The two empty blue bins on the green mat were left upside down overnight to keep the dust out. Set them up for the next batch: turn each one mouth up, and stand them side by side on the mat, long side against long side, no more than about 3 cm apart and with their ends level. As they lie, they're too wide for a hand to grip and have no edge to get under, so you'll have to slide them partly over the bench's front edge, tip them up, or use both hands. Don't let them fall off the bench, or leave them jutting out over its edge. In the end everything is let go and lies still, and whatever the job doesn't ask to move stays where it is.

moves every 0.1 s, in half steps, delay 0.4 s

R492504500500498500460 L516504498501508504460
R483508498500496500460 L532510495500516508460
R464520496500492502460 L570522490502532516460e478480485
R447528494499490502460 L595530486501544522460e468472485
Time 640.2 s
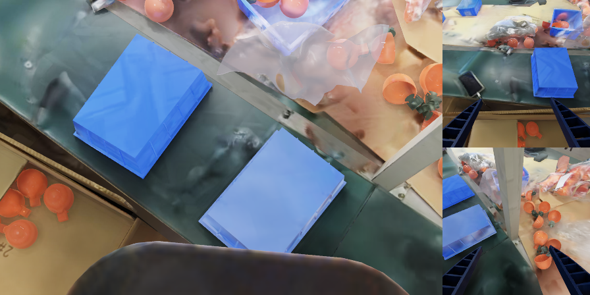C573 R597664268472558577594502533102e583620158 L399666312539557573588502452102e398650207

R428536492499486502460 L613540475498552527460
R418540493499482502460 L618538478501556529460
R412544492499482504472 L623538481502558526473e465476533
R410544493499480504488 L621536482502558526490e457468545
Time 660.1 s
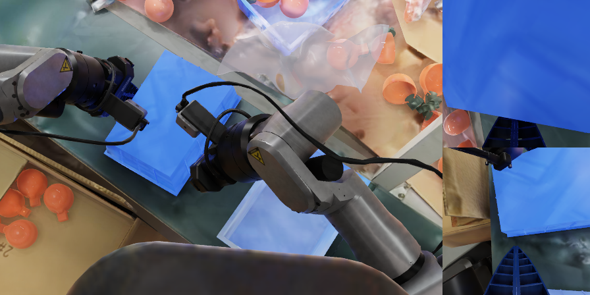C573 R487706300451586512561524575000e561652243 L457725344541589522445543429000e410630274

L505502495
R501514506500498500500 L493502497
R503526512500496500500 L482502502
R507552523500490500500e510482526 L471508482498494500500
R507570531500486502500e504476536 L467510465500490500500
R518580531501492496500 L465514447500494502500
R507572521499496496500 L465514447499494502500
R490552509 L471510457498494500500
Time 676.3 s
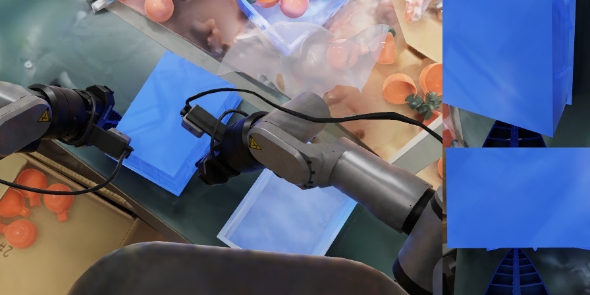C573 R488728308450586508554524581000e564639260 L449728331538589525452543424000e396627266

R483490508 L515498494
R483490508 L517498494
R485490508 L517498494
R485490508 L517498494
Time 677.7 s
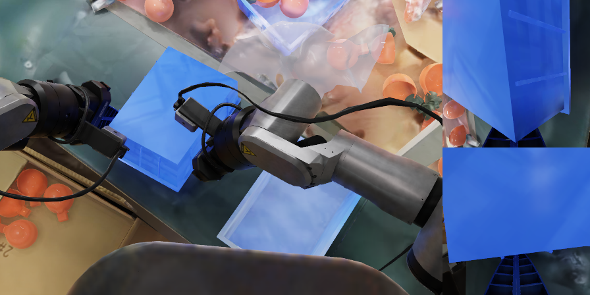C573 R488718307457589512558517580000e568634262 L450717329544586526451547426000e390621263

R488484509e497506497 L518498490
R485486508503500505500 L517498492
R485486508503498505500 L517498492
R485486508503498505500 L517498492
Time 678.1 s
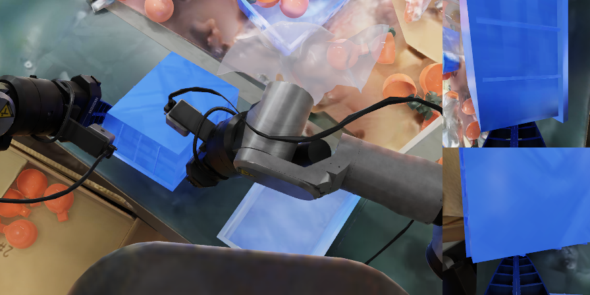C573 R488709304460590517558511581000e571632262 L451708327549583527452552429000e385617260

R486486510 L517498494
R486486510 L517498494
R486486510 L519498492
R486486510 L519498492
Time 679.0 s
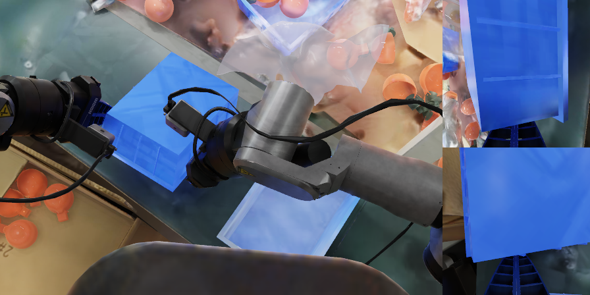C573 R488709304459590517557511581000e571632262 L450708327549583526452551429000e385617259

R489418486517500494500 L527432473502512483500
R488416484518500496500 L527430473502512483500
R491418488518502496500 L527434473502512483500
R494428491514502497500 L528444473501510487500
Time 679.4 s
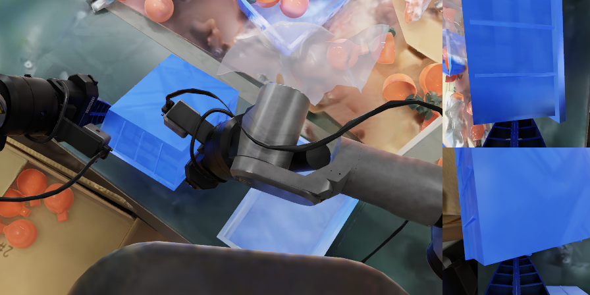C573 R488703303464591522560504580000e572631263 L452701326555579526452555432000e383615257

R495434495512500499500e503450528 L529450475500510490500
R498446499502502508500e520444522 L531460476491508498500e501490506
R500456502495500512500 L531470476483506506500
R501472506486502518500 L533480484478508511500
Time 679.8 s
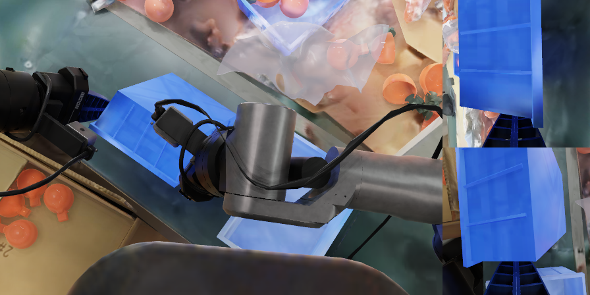C573 R489690298471591530561494579000e573626265 L454689323563573525453562437000e379610254

R499480506481502523500 L532490486473508515500
R502488510479506523500e540480486 L530498487471506517500
R503490512479506523500e536484485 L530498487471506517500
R505494513480506521500 L530502487471506517500
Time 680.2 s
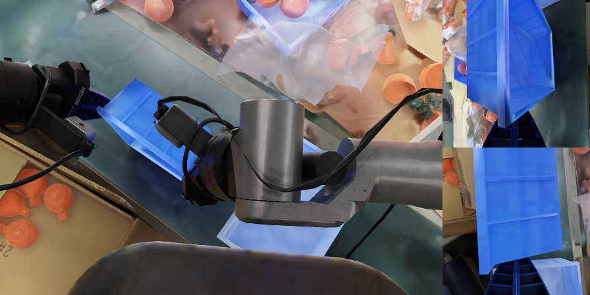C573 R491684295468591525562500579000e576620267 L456684320561577518450555433000e380608255

R503496514480506521500 L528504489471506517500
R502500516479506523500 L527506492471506517500
R502502518479506523500 L527508494471504517500
R503506522486506518500 L528510496476502512500
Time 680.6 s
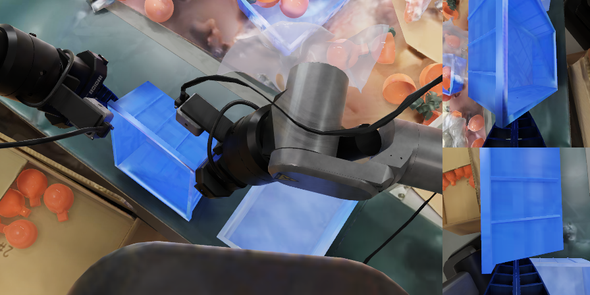C573 R493685292455589507561526575000e584618264 L459684319548587498442530424000e389608267

R502504524491506512500 L526510498483502508500
R501498529495504512500 L526506506490502502500
R504494534498504509500 L532502513494504499500
R507494537501504506500 L532500515494502499500e549490525
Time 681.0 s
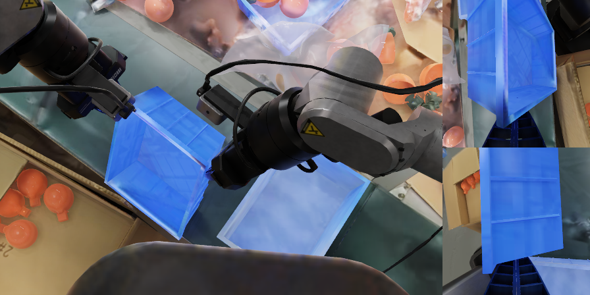C573 R495687292444583493558544568000e586621261 L461687318536591481439507421000e401610277

R501492529 L529496508e535484518
R501492529505502503500 L527496510501504496500
R502492533506500501500 L532498515504504493500
R506492535508500498500 L535500518504502493500
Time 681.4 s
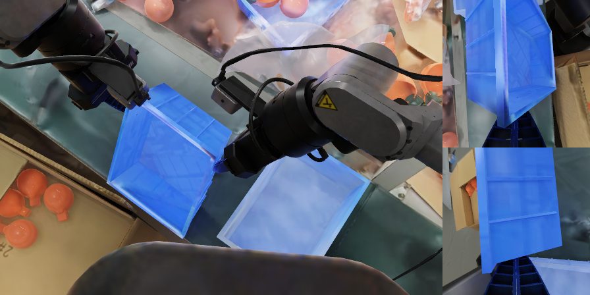C573 R497689296441580491557549566000e586622260 L463689321534591476439502421000e409611281

R504492534508502500500 L534498515504502493500
R504492534510502498500 L534498515506502490500
R504494534513500495500 L534498515509502488500
R503494532513500495500 L532500513509502486500e496496499
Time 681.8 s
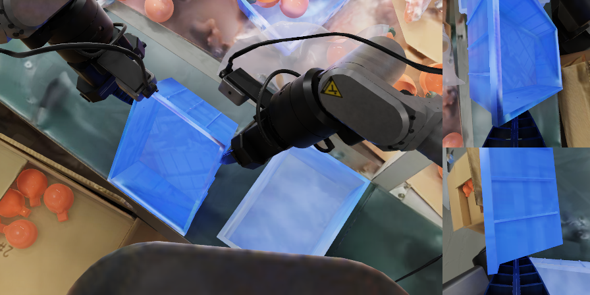C573 R501690300442581492558548566000e585622261 L466690326534591478438504421000e414610284

R503494528511500495500 L530500507507502488500e496496499
R499492523510502498500 L523498501504502493500
R497492523508502500500 L523500501504504491500
R497494523510500500500 L523502501504504491500
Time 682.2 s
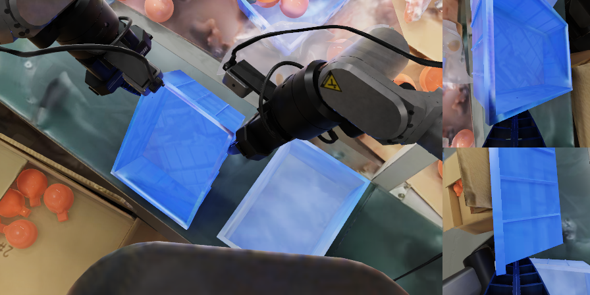C573 R503691304446584496560541569000e585621262 L470691330539591485439514422000e415610284

R500496525510500498500 L525504502504500491500
R497496521508500498500 L525504500504502491500
R496496519508500498500 L522502499504504491500
R494496518508500500500 L522502497503502493500
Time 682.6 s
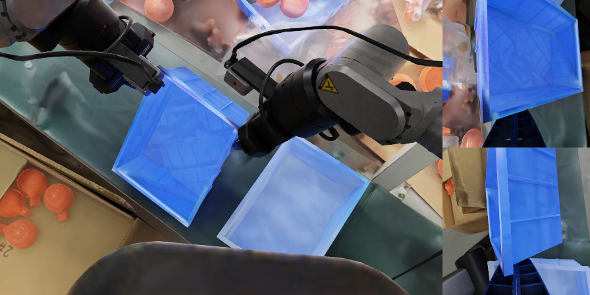C573 R505692307449586500561536571000e585620262 L471692333543590489439519423000e414610283

R493494516506500501500 L522502497503502493500
R491494514506500501500 L521500495501502494500
R492494516506500501500 L521500495501502494500
R491492512 L519498493501502494500
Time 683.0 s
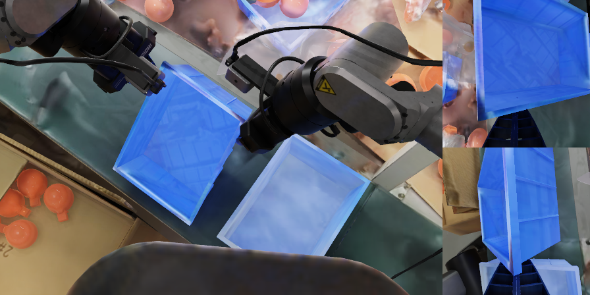C573 R507694309452588503562532572000e584620263 L472693335546589493440525424000e413612283

R491492512 L519500493501504494500
R491494514504500501500 L521500493499504496500
R491494514506502501500 L521500495499502496500
R489494513506500501500e496508499 L521500495
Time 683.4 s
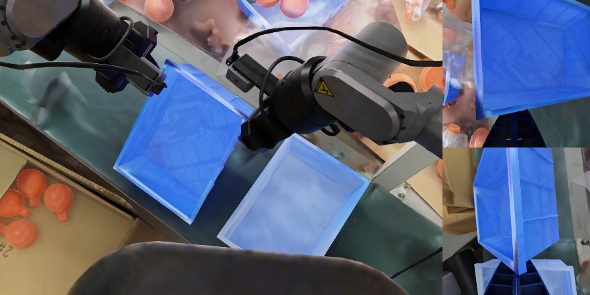C573 R507694310453588504562530573000e584620263 L473694336547588495441527424000e413613283

R489492513505500503500e496508499 L521500495501502494500
R489492513 L521500495501502494500
R489494513505500503500 L521500495501502494500
R489494513506500501500 L521500495501502494500
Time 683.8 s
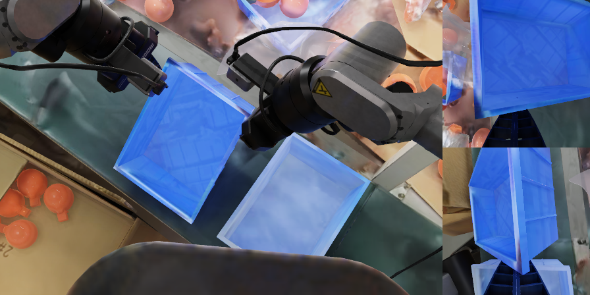C573 R508695311455589505563527573000e584620263 L474695336548588496441529425000e413613282

R489494513506500501500 L521500495501502494500
R486492510 L521500493499504494500
R485490508 L519498492
R485490508 L518496490
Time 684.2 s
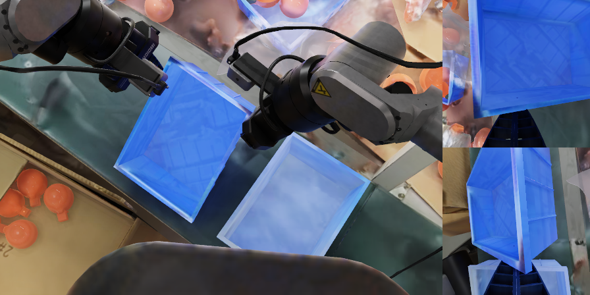C573 R509696313456590507563525573000e583621263 L474696338549587498441531425000e414614282

R485490508 L518496490
R485490508 L518496490
R485490508 L518496490
R485490508 L518496488
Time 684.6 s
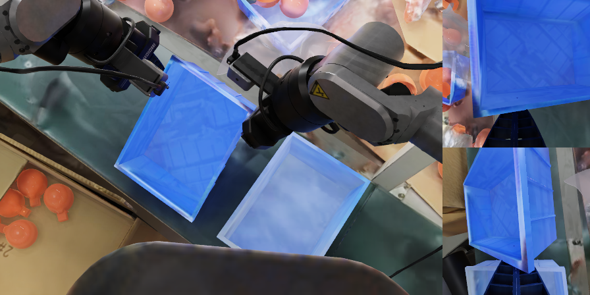C573 R509696313457590507563525573000e583621263 L475696338550587498441532426000e414615282

R485490508 L518496488
R485490508 L518496490
R485490508 L518496490
R485490508 L518496488
R485490508 L518494488
R485490508 L518494488
R485490508 L518496490
R483488508 L518496490
R486498510 L518504490501502494500
R486508510507500503500 L520514491504502491500
R486524510510500498500 L520530491511504487500
R484536504509498496500 L522542489515504484500
R484552502511498495500 L517562486518502479500
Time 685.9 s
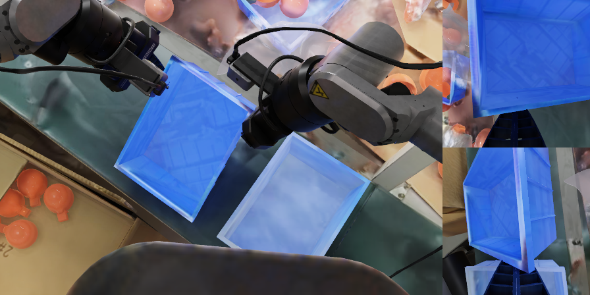C573 R509697313457590507563524573000e583621263 L475697339551586499442534426000e413616281

R487564507513498495500 L517574486519502477500
R486568503513498493500 L516578482517502477500
R486564503513500493500 L517574484518502479500
R484554502509500496500 L515564486514500482500
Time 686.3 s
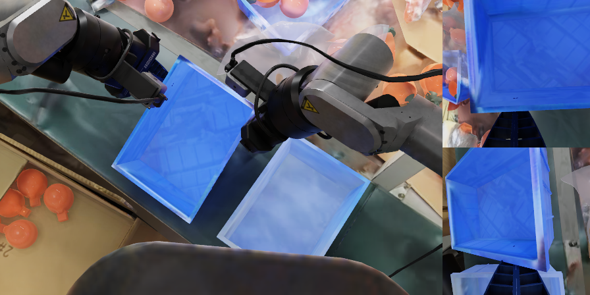C573 R510705315462591514564516575000e581624262 L476704341559580511445549432000e411623277

R486546501508500498500e478536485 L515556486510500483500
R486532503506500501500e482530486 L512540491505500488500
R487524499 L510532491500500492500
R500500500500500500500 L500500500500500500500
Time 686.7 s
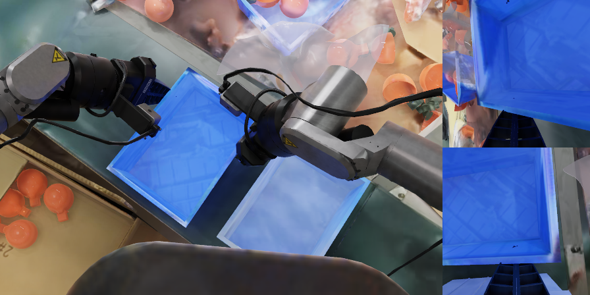C573 R510720315468593520565506576000e578630260 L476719340568570522451565442000e413635271

R500500500500500500500 L500500500
R505494513
R504502509 L500506498
L503496503
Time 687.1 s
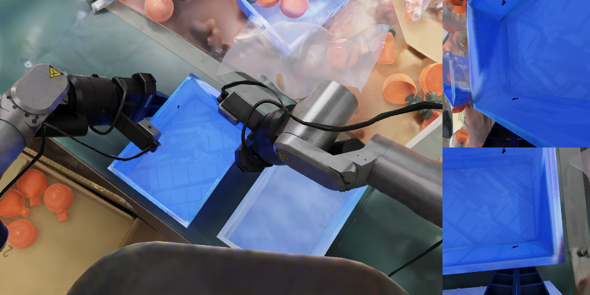C573 R509724313469593520565505576000e576633259 L477725339571566523455569443000e419641269

L503496503
L503496503
L503496503
R507498496 L494496508
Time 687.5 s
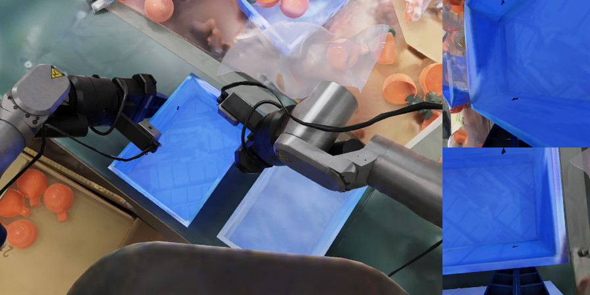C573 R510724315469593522565503576000e576633259 L477726339571567523453568444000e419641269

R514498490 L487496513
R515482484 L478498503
R510466483 L475498489496500501500
R507426468 L458504461485500508500
R511398452 L451506440477500514500
R511404442510498508500 L446508428477504516500
R513428435520496514500e581488425 L448506428477504514500
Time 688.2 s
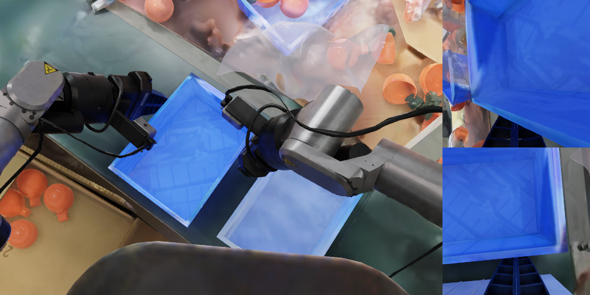C573 R512722312469593522565504576000e580631258 L474725339571567523454568444000e418640269

R518468422526496523500e585506383 L472506441482502510500
R515490423532498531500 L497504453489502507500
R520508419530498530500 L523502466495502503500
R518510418527498528500 L531502476
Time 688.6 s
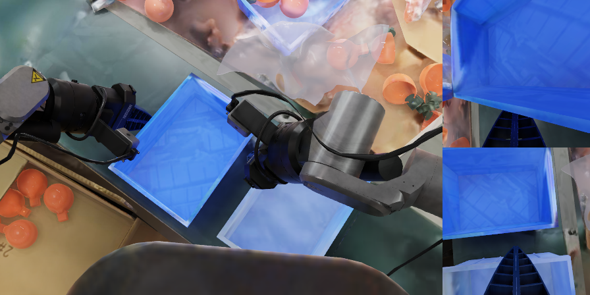C573 R514705303466590526564502577000e591626252 L465726328565575512449555434000e407637266

R516510439520500522500 L540502478
R514512454510500514500 L542498480e503510493
R510506483505502505500 L539498483e503510493
R509506494e496510472 L537498483
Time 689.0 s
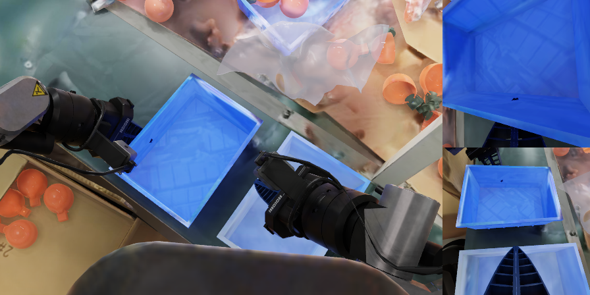C573 R516701289446569548562494579000e605627225 L465727320562579506447548430000e402634265

Re494510483 L520498489
L509500494
hold
hold
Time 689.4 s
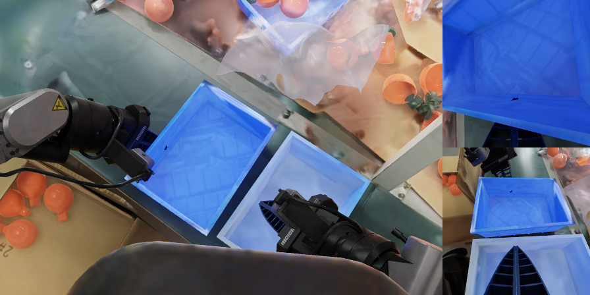C573 R518703283442564551562494578000e607627213 L472726317562579506446548430000e402635264

hold
hold
R513498493499500502540 L493490506500500500540
R525496486499500504540 L482482512500500500540
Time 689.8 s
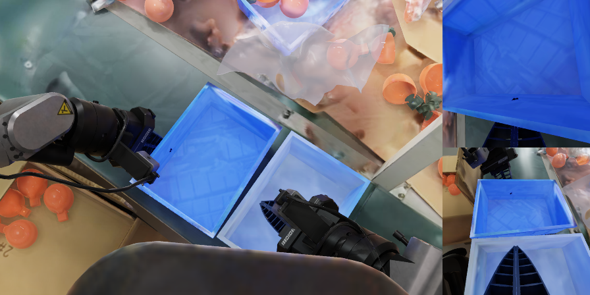C573 R518703283442564551563494578000e607627210 L473726316562578506446548431000e401635264

R562496469499500506540 L468448520502500500540
R587494453498500509540 L458420524502500500540
R613500440498500509540 L453398526502500500540
R619498437498500511540 L453390526502500500540
R617502439496500509527 L453394526502500501526
R610500443496500509514e512430509 L456400523502500501512
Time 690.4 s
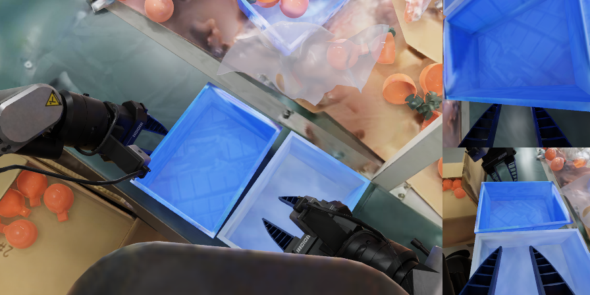C573 R524700279438560551562498578049e610620208 L469720318562578505446547431050e398631264

R578502457497500505500e507456511 L471428515e479474491
R555506471498500500500 L480454513e488490491
R523500486 L493482504
R512504491 L496494501
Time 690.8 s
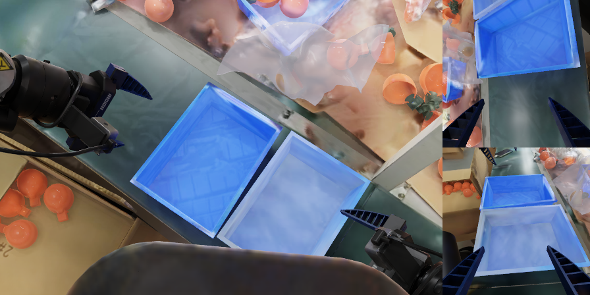C573 R545698268432553550562504579097e616604203 L460699322562579505446547431097e390620264

R503502497
hold
hold
hold
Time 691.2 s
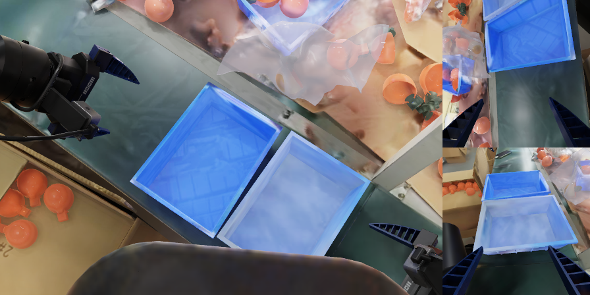C573 R554698263431552550562506579099e616599204 L457691324562579506446548431099e387616263

hold
hold
hold
hold
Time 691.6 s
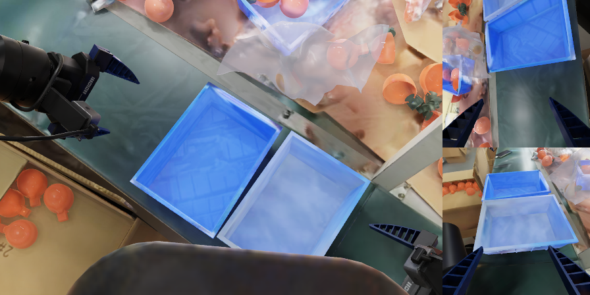C573 R554699263431552550562506579099e616599204 L457691324562579506446548431099e387616263

hold
hold
hold
hold
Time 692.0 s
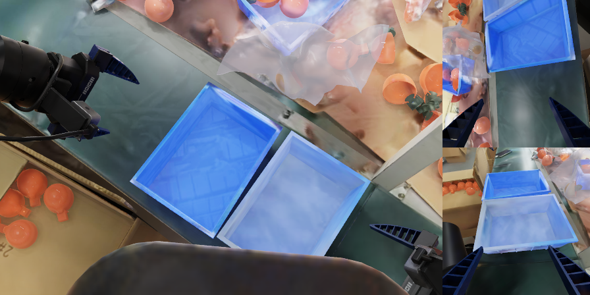C573 R554699263431553550562506579099e616598204 L457691324562579506446548431099e387616263

hold
hold
hold
hold
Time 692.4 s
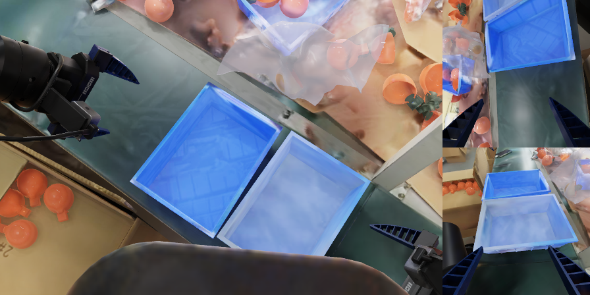C573 R554699263431553550562506579099e616598204 L457691324562579506446548431099e387616263

done
